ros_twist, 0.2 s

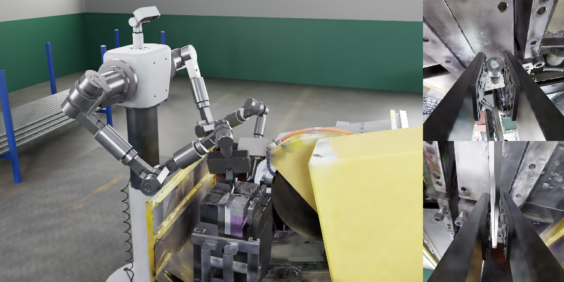R 463 -86 70, 3 39 -92, -97 -19 -12, 8. L 497 66 51, 1 -61 -79, 98 -16 14, 14. Camera 958 -1669 868, -33 88 -34, 94 35 0

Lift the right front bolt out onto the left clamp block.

right_twist: {linear: {x: -0.004, y: 0.176, z: -0.081}, angular: {x: 0.21, y: 0.03, z: -0.65}}
right_gripper: {position: 0.000}
left_twist: {linear: {x: 0.006, y: 0.015, z: -0.065}, angular: {x: -0.10, y: 0.50, z: 0.60}}
left_gripper: {position: 0.000}
